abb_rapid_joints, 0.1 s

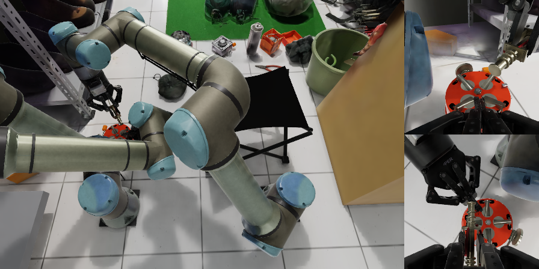R joints 140 -53 55 -77 -87 20, 316 308 200, -23 -16 -96, -50 86 -3, 18. L joints 15 -104 139 -75 -67 19, 254 280 120, 21 79 -57, 97 -26 0, 0. Camera -189 -26 928, 48 1 -88, -2 -100 -2
T_ROB_R: MoveAbsJ [140.2,-52.9,55.4,-77.4,-86.5,20.3], vmax, fine, tool0;
T_ROB_R: g_MoveTo 17.7;
T_ROB_L: MoveAbsJ [14.8,-103.7,139.1,-74.7,-66.7,18.9], vmax, fine, tool0;
T_ROB_L: g_MoveTo 0.2;

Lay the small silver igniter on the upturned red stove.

T_ROB_R: MoveAbsJ [140.9,-52.8,54.8,-77.0,-86.4,21.1], vmax, fine, tool0;
T_ROB_R: g_MoveTo 0.0;
